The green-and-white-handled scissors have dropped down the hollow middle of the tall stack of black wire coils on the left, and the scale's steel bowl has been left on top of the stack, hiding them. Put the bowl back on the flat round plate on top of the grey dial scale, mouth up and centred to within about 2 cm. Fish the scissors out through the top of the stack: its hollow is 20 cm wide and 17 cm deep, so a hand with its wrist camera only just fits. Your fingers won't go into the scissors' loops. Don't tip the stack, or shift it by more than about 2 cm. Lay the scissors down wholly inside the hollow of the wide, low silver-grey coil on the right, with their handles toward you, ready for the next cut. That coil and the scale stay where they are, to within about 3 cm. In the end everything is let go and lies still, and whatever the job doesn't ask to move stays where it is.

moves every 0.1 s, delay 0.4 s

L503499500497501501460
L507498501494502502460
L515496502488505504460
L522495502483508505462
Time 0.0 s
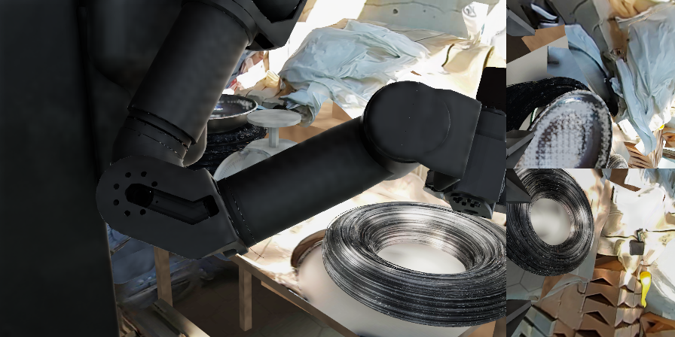C522 R580573412543558569585500447107e473555373 L441573604581558507507501400107e372543520

L526492504482509506476
L525493504480508506487
L525493504480509506500
L525494505480509507500
L525494505480508507500
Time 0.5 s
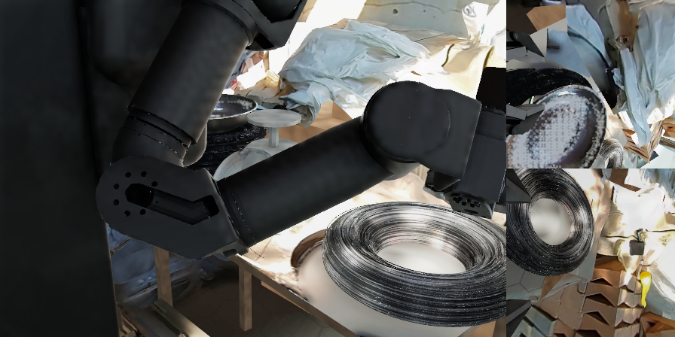C522 R580573412543558569585500447107e473555373 L448572604577562488500481402050e374537533

L523494505481508507500
L516496504487505505500
L508498504493503504500
L504500501496502502500
L501499502e503491504
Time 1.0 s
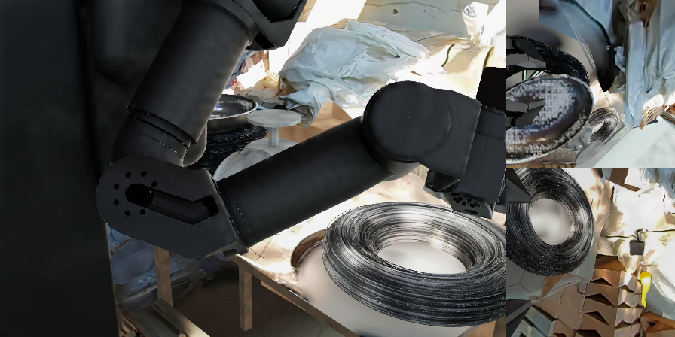C522 R580573412543558569585500447107e473555373 L461568605566559453489445417043e384523559

hold
hold
hold
hold
hold
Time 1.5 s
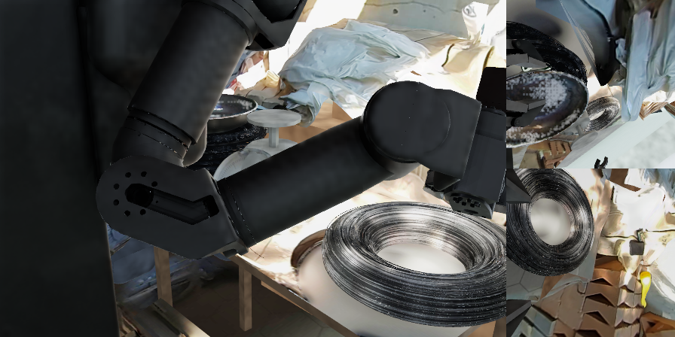C522 R580573412543558569585500447107e473555373 L465567607561556444488437424043e392514567

hold
L503507497503498501500
L506513495506496502500
L509521489509494504500
L511526487512492505500
L510522485508495502500
L508517486503498500500
L505512491
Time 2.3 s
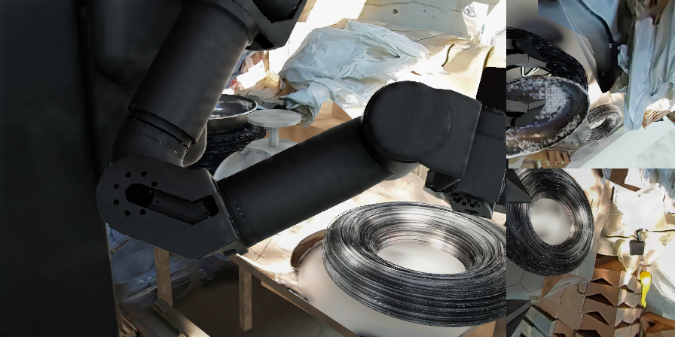C522 R580573412543558569585500447107e473555373 L466571606562562451494442419043e390516565

L503509493
L502504497500500500460
L502501499500500500460
L502499500500500499470
L501499500500500499490
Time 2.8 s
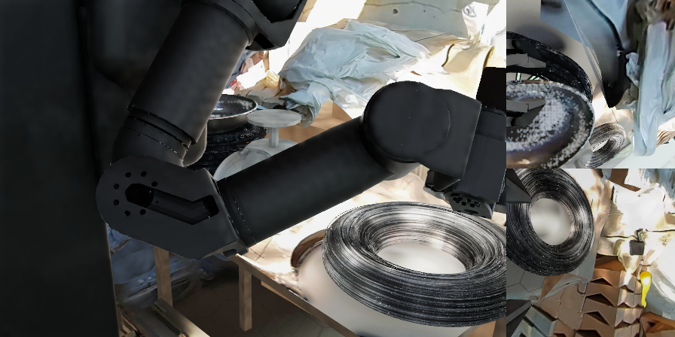C522 R580573412543558569585500447107e473555373 L470581600562568462502450413043e386524560

L500499500500500500492
L500499500500500500492
L500499501500500500492
hold
hold
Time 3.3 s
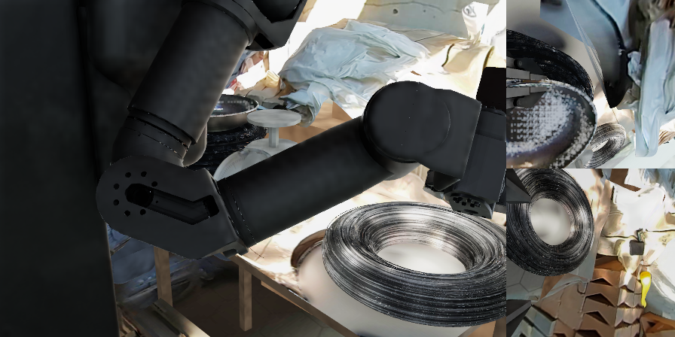C522 R580573412543558569585500447107e473555373 L470582600562568462502450414008e386525559

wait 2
L501494500
L501488500
L503474497
L504464494
L508453490501499499492
L511447485
L519453476501498498492
L524463471501497499492
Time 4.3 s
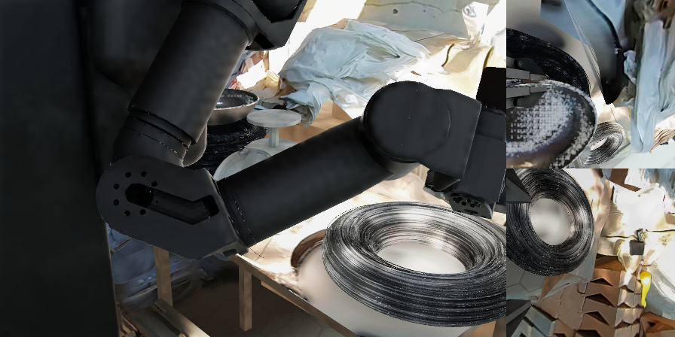C522 R580573412543558569585500447107e473555373 L470576600562569462503450414008e386524560

L532477459500497498492
L538487452501496498492e519524502
L541490447500497497492e510509502
L540492447500494499492
L542495441499494499492
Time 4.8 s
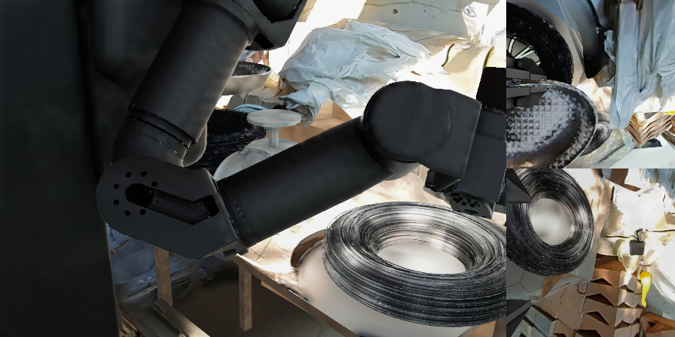C522 R580573412543558569585500447107e473555373 L478556588563570466509450414008e387524561

L543497437499494500492e492476506
L534505443498497502492e494475508
L520515456498501503492
L514510475
L509504481
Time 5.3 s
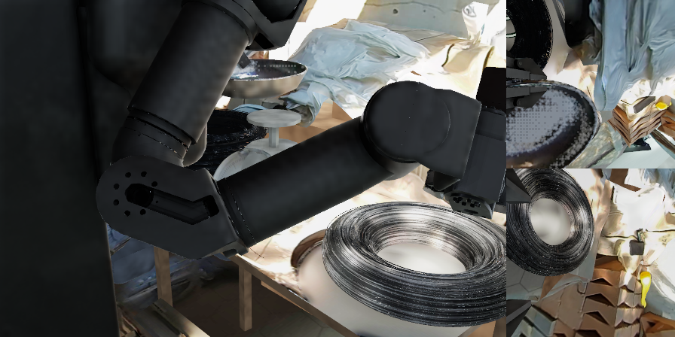C522 R580573412543558569585500447107e473555373 L497552567569568473514452414008e392528562

L505501491
L502499495
L501497498
L501497498
L501498499
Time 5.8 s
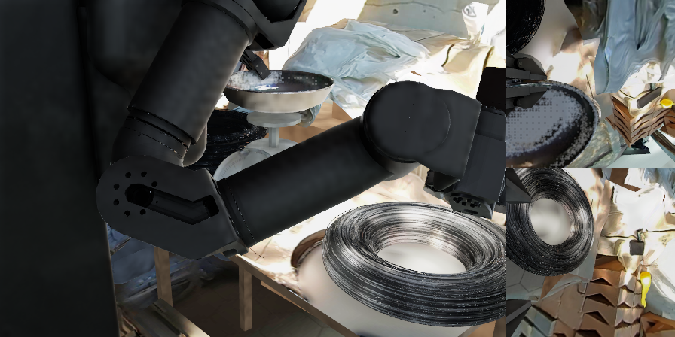C522 R580573412543558569585500447107e473555373 L506557552567569473516451415008e391521564

L501498499
L501498499
L501497498
L501497498
L501498499
L501498500
L501498500
L501498499
L501498499
L501498499
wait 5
L500505501500501500492
L499509502
L498515503500502500492
L498517502
L498514501
L499509499
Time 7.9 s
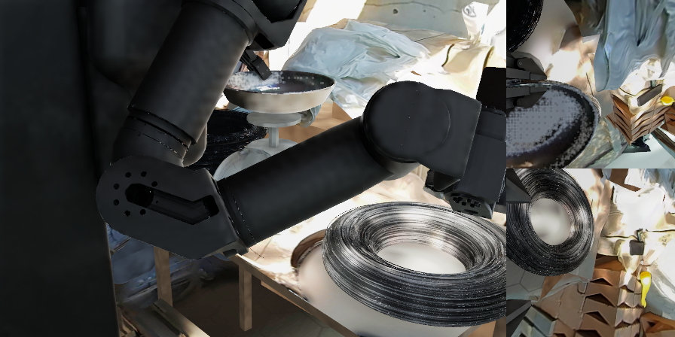C522 R580573412543558569585500447107e473555373 L506557551567569473515451414008e391522565

L499506499
L499503499
L499503499
L499503500
L499502500
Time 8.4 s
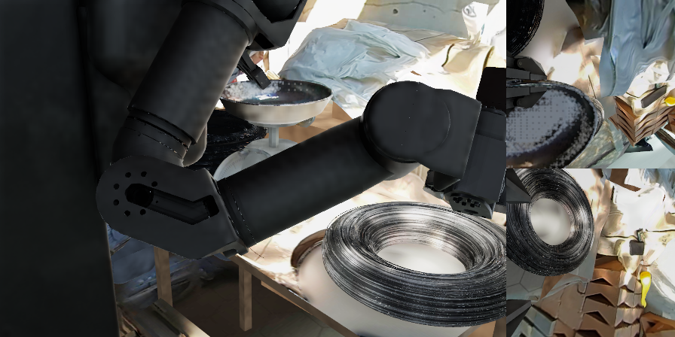C522 R580573412543558569585500447107e473555373 L506562552567568472513451414008e391525563

L499502499
L499503500
L499503500
L499502499
L499502499
L499502500
L499502500
L499503499
L499503499
L499502500
L499502500
L499502499
L499503499
L499502500
L499502500
L499502500
L499503499
L499503499
L499502500
L499502500
L499502500500500500532
L499502500500500500532
L498503500500500500525
L498503499500500501508
L497498502
L496493505
L490482513503502501500
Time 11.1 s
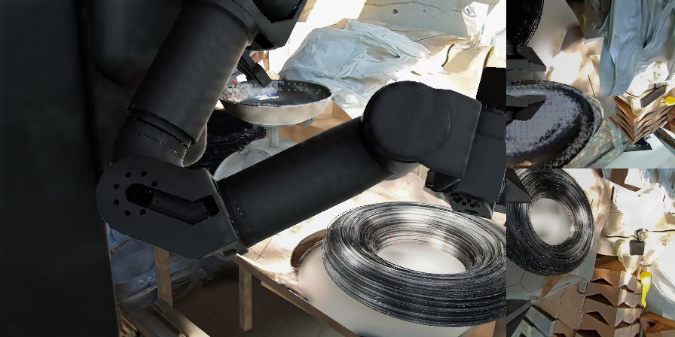C522 R580573412543558569585500447107e473555373 L506562552568568471513450414035e391525563

L484475517504503502500
L473479523510508505500
L463488524516514508500
L456498526519517510500
L453505524520519510500e493497496
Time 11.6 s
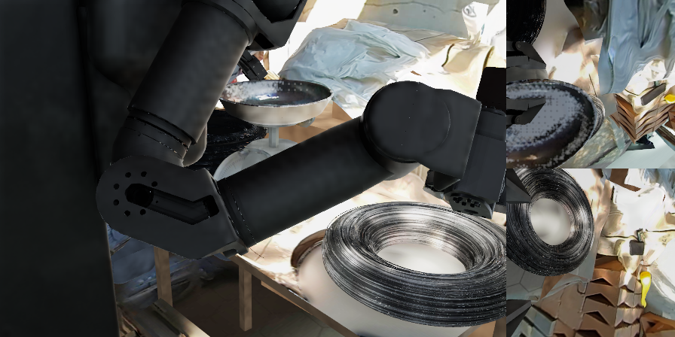C522 R580573412543558569585500447107e473555373 L503557554566569470511452413039e391523564

L453517521519518509500e474494483
L446531520519518510500
L439542520519519512500e451484462
L431549520519520514500e449480456
L437544514516518514500e458480462
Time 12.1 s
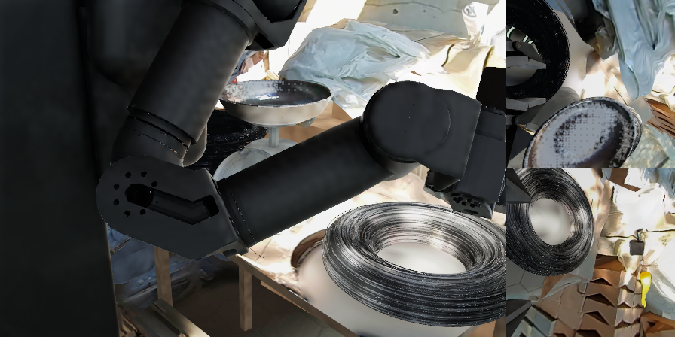C522 R580573412543558569585500447107e473555373 L484554566549584476492477403039e389518564

L448536507511514513500e470482471
L472520499503505507500
L492506499
L498501501
hold
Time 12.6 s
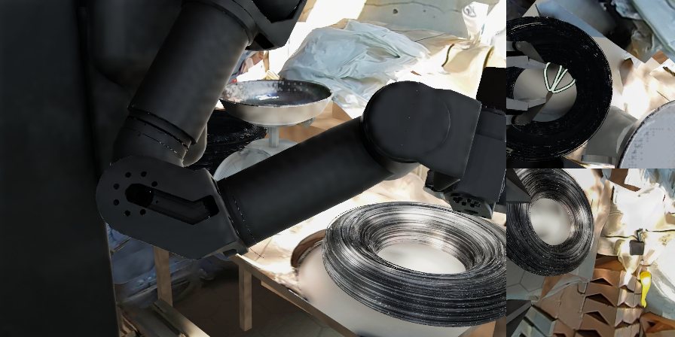C522 R580573412543558569585500447107e473555373 L464569575533594490470500405039e374514552

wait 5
L500503499500495502500
L501506498500490503500
L505510493499482505500
L506515491498474507500
L510515489498471508500
L508517492499465510500e530478535
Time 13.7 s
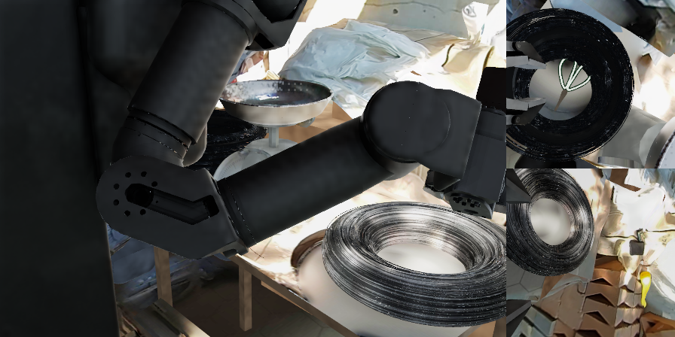C522 R580573412543558569585500447107e473555373 L459574575528596492473499404039e372512550

L504520488498457514500e526468532
L503522486496448517500e525467529
L498532487495444520500e525470527
L491543491495441523500e527474526
L483560494495446525500e532476527
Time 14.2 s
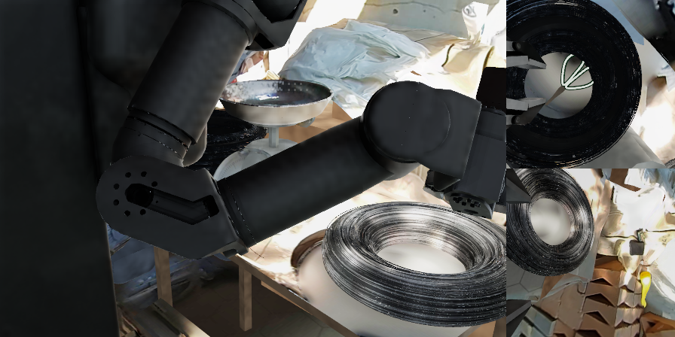C522 R580573412543558569585500447107e473555373 L462582571524597497504496400039e381515558

L477573494495457524500e540478529
L479572491496475517500e544484527
L487558489498490509500
L494542497500496504500
L495537497
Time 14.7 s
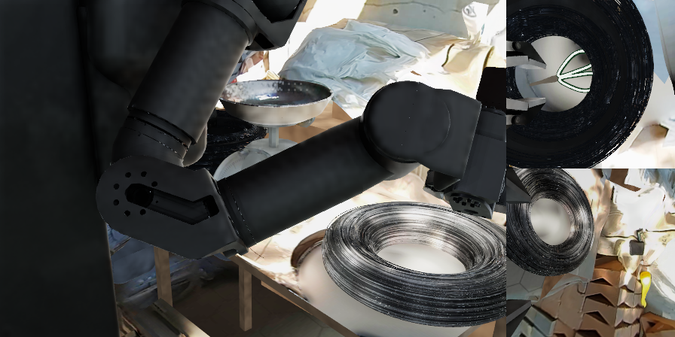C522 R580573412543558569585500447107e473555373 L468596567511599503560495420039e390506567

L494527498
L495517498
L498508499
L499503499
hold
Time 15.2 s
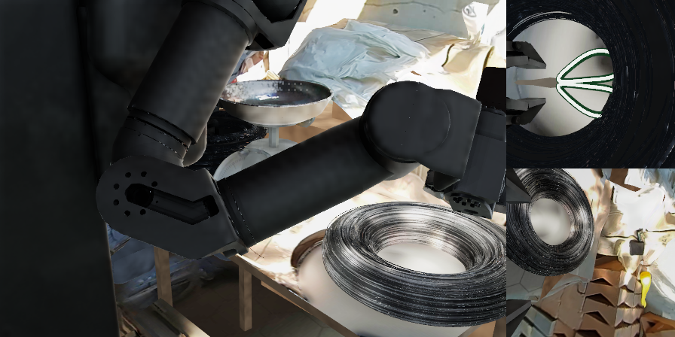C522 R580573412543558569585500447107e473555373 L464621565500600501573501432039e408502577

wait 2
L500506500499500499494
L500512500499500499495
L499515500
L500514499
L499510499
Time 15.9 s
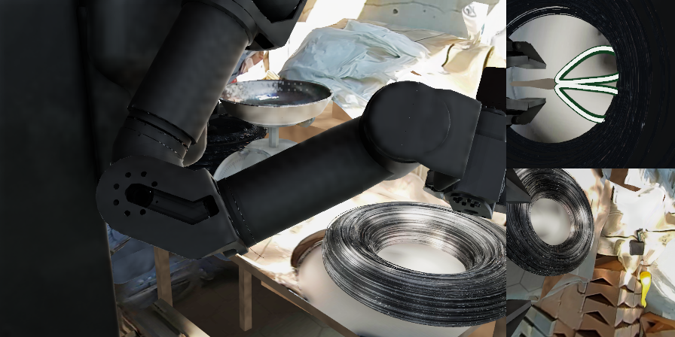C522 R580573412543558569585500447107e473555373 L464624565500600500573501432038e412503578

L499507500
L500503500500500500465
L501501500500500500465
L500500500500500500478
L500500500500500500485
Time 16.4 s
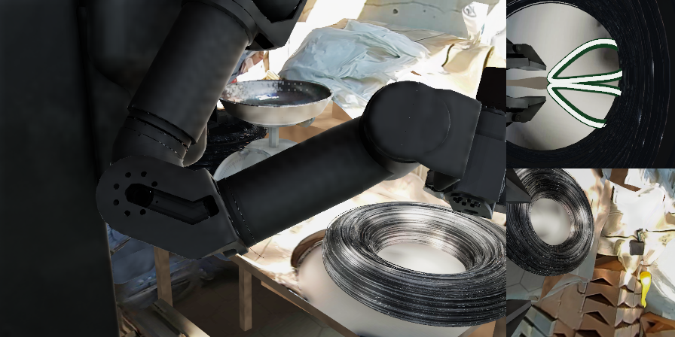C522 R580573412543558569585500447107e473555373 L464630565500600500573500432035e417505578

L500500500500500500484
L500500500500500500484
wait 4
L500496500
L500492500500500499490
L501480501505500495490
Re499490487 L501471501509500492490
Re498487484 L503462498509500489490
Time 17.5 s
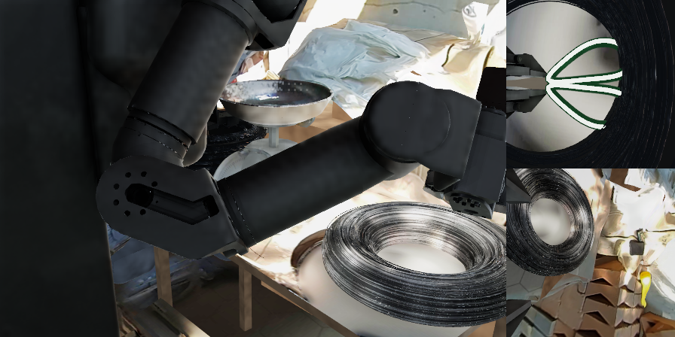C522 R580573412543558569585500447107e473555372 L464631565500600500573500432016e416505578

R498502498 L504456499511500488490
L505449499509499489490
L506444499506499491490
Re500491489 L507438502504500494490
Re500489487 L507435503503500496490
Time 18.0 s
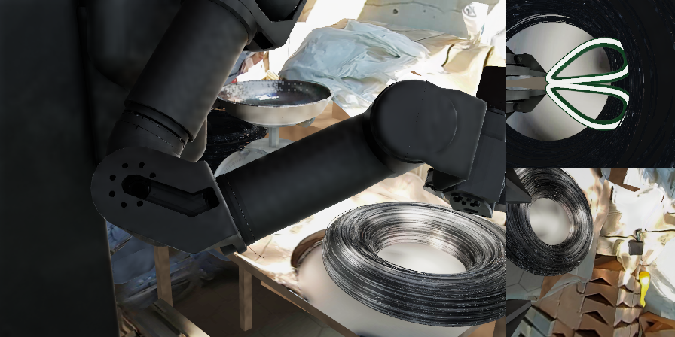C522 R580573413543557569585500447107e473552369 L463618565511599513572501431016e397505571

R497499504500497499460 L515436505506507492490
R495495510502495496460 L521438506508513488490
R490489523505490492460 L529441505511520483490
R486485531507486490467e493491495 L536443506515525479490
R483483537508484488479e496490491 L537443505516527478490
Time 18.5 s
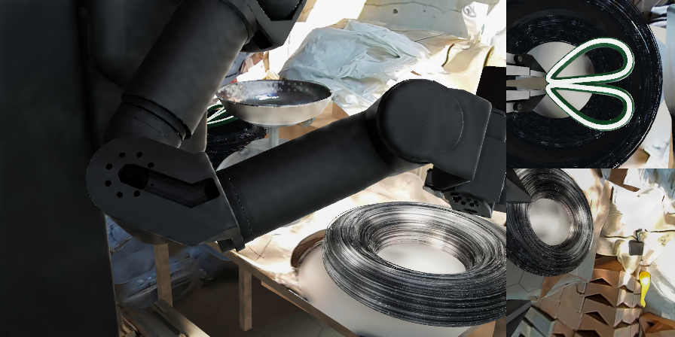C522 R580573413543557570585499448103e473549366 L464590564521596520571500430016e374513553

R481483538507483487489 L536443504516527478490
R481482539508482488500 L535443505516526478490
R483481539509482487500e512500494 L536443503516526478490
R484480539509483487500e517500492 L534449496516527478490
R481482540508482487500 L532457487515527478490
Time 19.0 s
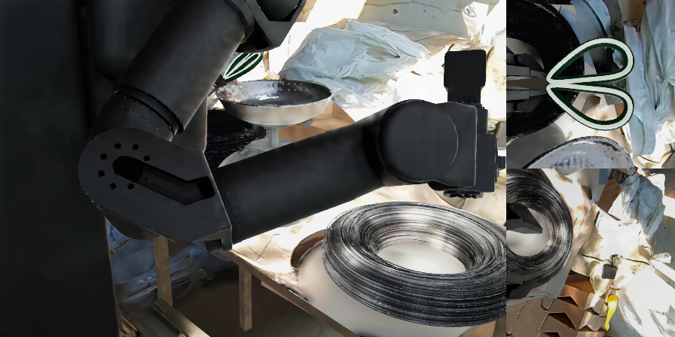C522 R574565427535542584594487467047e471547364 L480562565559578521534499406016e370519545

R481481541508482486500 L527477470513527480490
R482481541509482486500 L524492459513527480490
R483483541509482487500e534513506 L521500451512528481490
R484486540508482487500e536514509 L521502450511527482490
R483488540508482486500 L522501450512528481490
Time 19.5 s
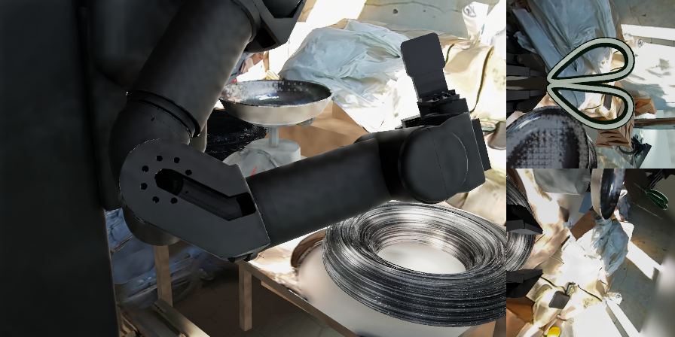C522 R565554447513521597594466495046e478550364 L498536563590543500489524404016e370527540

R483487541509482486500 L522498451513528480490
R483487540509482486500 L522498453513528480490
R483487540509482486500 L521497456512526482490e553507544
R491492524505489492500 L514500473509516489490e536520518
R491492525505489492500 L517495469509517486490
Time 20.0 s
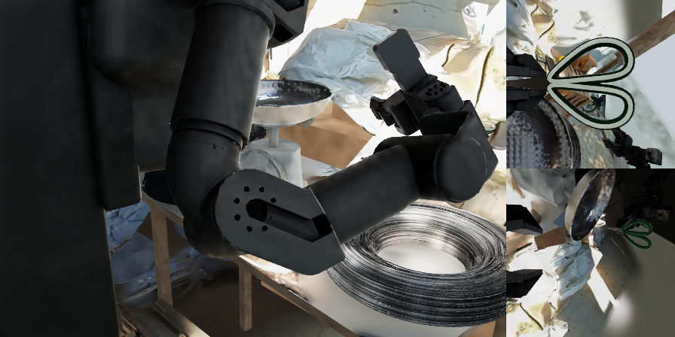C522 R555546468485507599580442516046e494557370 L509533538590514460459556428016e376529546

R485490533507485488500 L521494459511522483490
R483488539508483486500 L526492459508517486490
R485488537508484487500 L526492463504509491490
R490491527506488491500 L518495474501504495490
R493493519504492494500 L512497483e517515491
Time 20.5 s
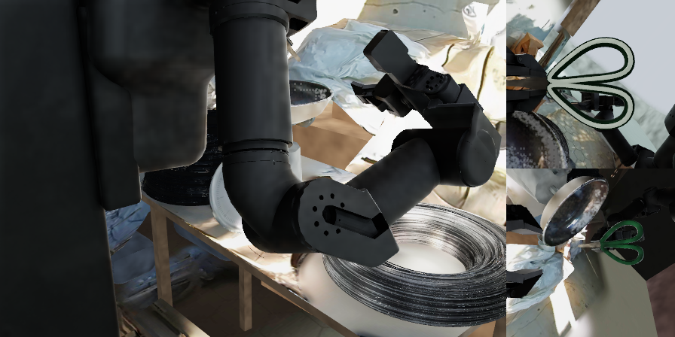C522 R548541484460500592561425527046e510563382 L517534518570503428455580460016e397536560

R497496509502496497500 L506498493
R499498504 L502497497
L500498499
L500498499
L500498500
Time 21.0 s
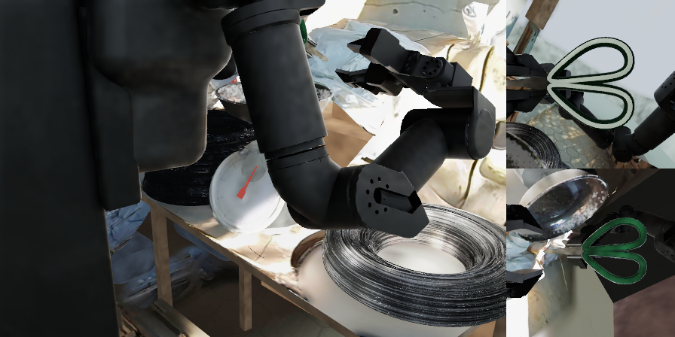C522 R542537497442500581541414529046e524565398 L526533505561500420460586470016e415550556

L500498500
L501498500
L500498499
L500498499
L500498499
L500498500
L500498500
L500498500
L500498500
L500498500
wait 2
R495500504500500500489
R491500509499500500489
R484499516499500500492
R479499520
R481499519
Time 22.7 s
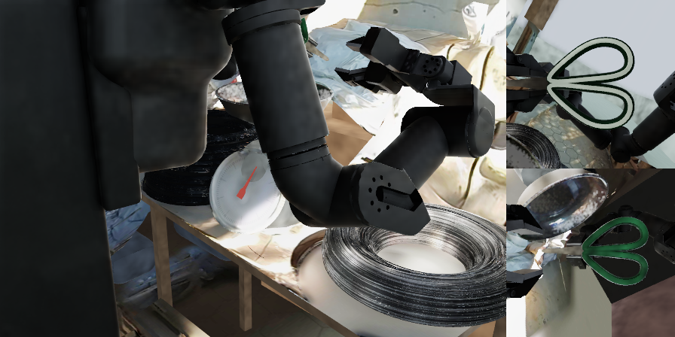C522 R542537498441500581540413529044e524565399 L527532504560500420460586470016e415551556

R485499516500500501500
R490499512e503498498
R493498508e507497495
R497501503499500499466
R499500501500500500466
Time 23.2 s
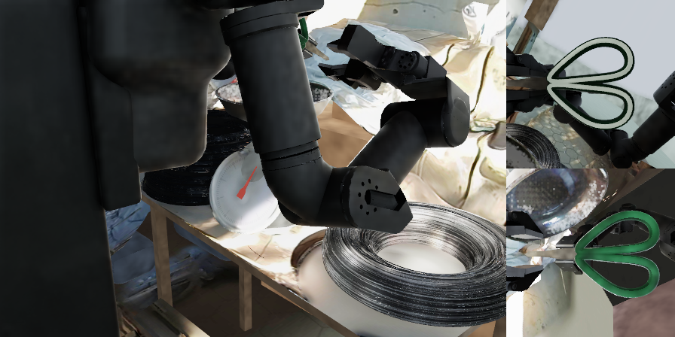C522 R534538506441502581540414531035e522567403 L527532504560500420460587470016e415551556

R500500499500500500478
R500501499500500500485
R500501499500500500485
R500501499500500500485
hold
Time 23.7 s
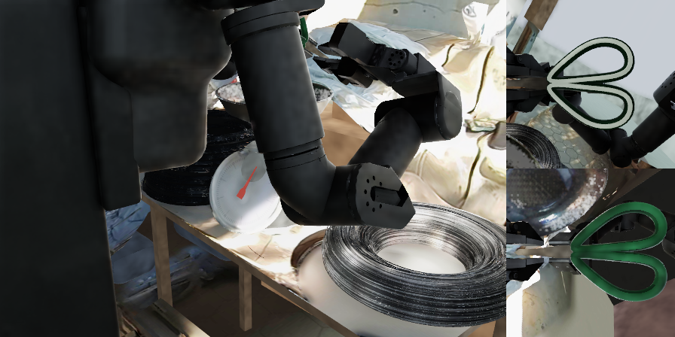C522 R532537509442501581541414530016e522566403 L527532504560500420460587470016e415551556

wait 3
L501500500500500500526
L501500500500500500526
L500500500501500501522
L499503500501500501506
R504499495 L495503505
R507499490 L491504511
R518504480497499496490e516490484 L484505524
R526510473494498493490e524485480 L478505533
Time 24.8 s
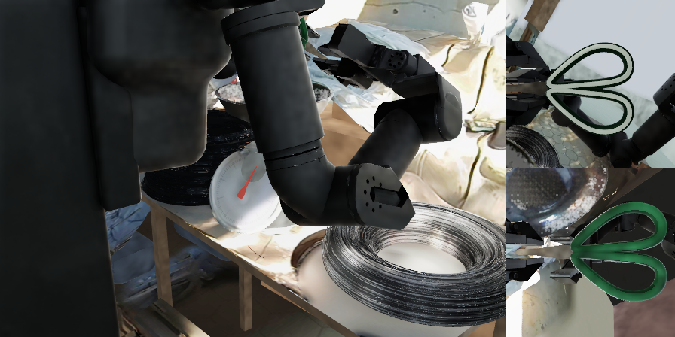C522 R532538509442501581540414530016e523566402 L527531504561499421461587469041e415550556

R536518471489496486490 L478506539
R538525472485494481490 L480505539
R543527472483493478490 L486505530e491492503
R543529471482493477490 L490505520e495497500
R544529472482493476490 L495505508
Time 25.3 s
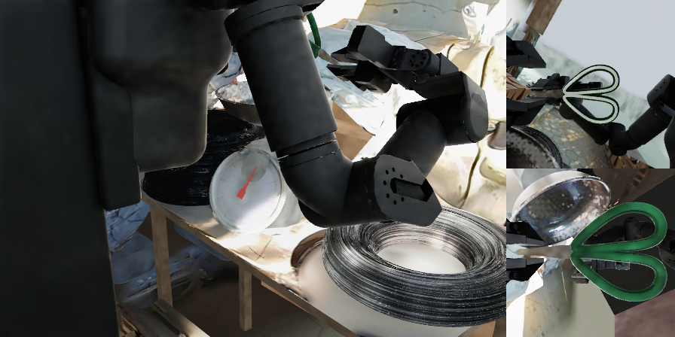C522 R539541500439511579533413538016e530562397 L520530515560498420462587469041e410546559

R544529472482492477490 L498506502
R542531476482492478490e531467503 L498505499
R539533480483493478490e527470505 L498505499
R536541483482493478490 L499505499
R533547488482492478490 L499505499
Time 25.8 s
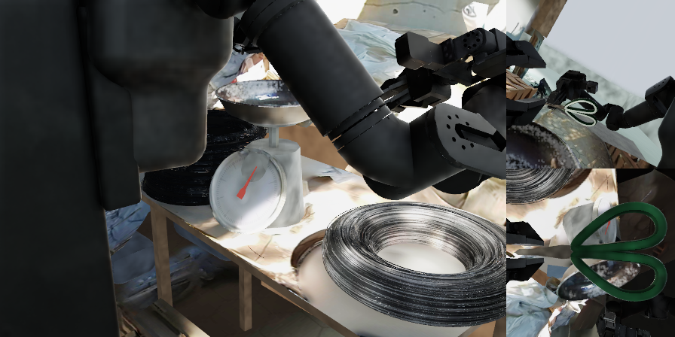C522 R560558484444559559491426566016e547549395 L515529526561499421461587469041e406542561

R531549492483492479490 L499505499
R531549493484492480490e508495526 L499505499
R527549494485493482490e505497524 L499505499
R525547494486494483490 L499505499
R513545499492496489490 L499503499
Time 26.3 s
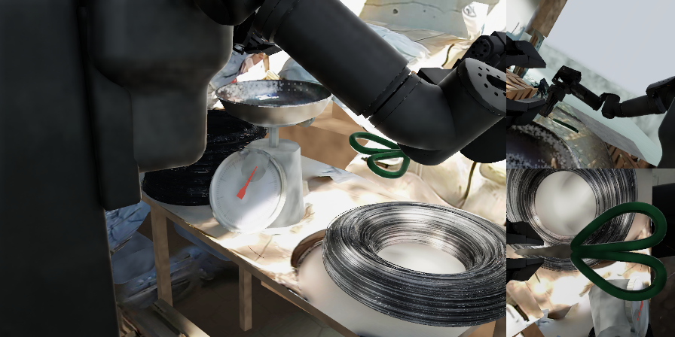C522 R580580474470592526456462582016e557540401 L515530526561499421461587469041e405542561

R504543502497498495490 L499502499
R500541501498500498490e497503508
R498538502e501498502
R502527498498499498490
R500517500
